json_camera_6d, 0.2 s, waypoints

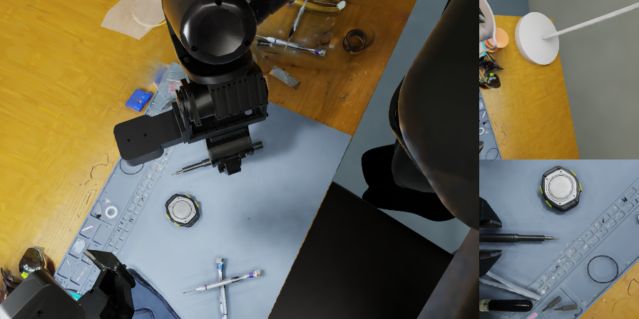R -22 -9 987, -1 30 95, -32 -90 28, 24. L -198 137 727, -60 -33 73, 67 -70 24, 107. Camera 962, 0 -30 -95
{"right": {"position": [-0.022, -0.009, 0.987], "rotation": [-0.947, 0.303, -0.105, -0.320, -0.904, 0.284], "gripper": 0.024}, "left": {"position": [-0.198, 0.137, 0.727], "rotation": [-0.431, -0.636, -0.640, 0.673, -0.699, 0.241], "gripper": 0.107}}

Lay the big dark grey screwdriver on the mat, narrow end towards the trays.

{"right": {"position": [-0.022, -0.008, 0.990], "rotation": [-0.947, 0.304, -0.104, -0.321, -0.904, 0.283], "gripper": 0.024}, "left": {"position": [-0.198, 0.137, 0.727], "rotation": [-0.431, -0.636, -0.640, 0.673, -0.699, 0.241], "gripper": 0.107}}
